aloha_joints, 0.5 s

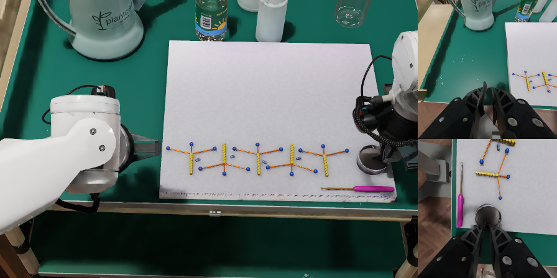R joints -7 -64 -19 -39 15 4 66, 570 -258 37, 7 1 -100, 99 13 7, 12. L joints 31 -45 -17 -99 -120 29 67, 519 170 95, 50 3 -86, 5 -100 0, 12. Camera 26 14 870, 56 1 -83, 4 -100 1
[0.538, -0.778, -0.295, -1.728, -2.101, 0.506, 1.174, 0.14, -0.128, -1.120, -0.332, -0.679, 0.256, 0.068, 1.153, 0.14]

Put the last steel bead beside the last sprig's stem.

[0.538, -0.778, -0.295, -1.728, -2.101, 0.506, 1.174, 0.14, -0.133, -1.129, -0.332, -0.665, 0.257, 0.064, 1.152, 0.00]
